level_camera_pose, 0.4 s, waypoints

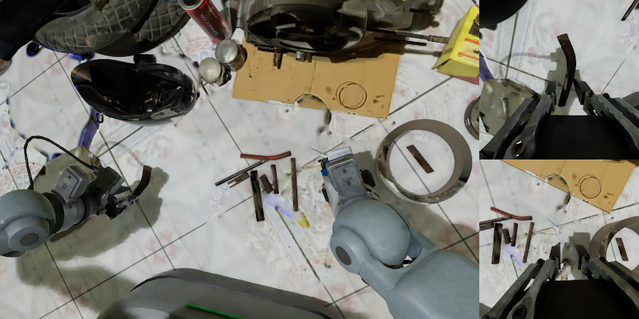R 24 784 -1, -9 95 29, 95 -1 32, 23. L -461 782 -55, 9 99 9, 81 -2 -59, 31. Camera 864, -24 97 3, 97 24 0
R506696250491595529595499532023 L385695236509599509581498441031

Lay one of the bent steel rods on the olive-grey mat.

R484697248496597524598499520022 L346696241509599507570499428000
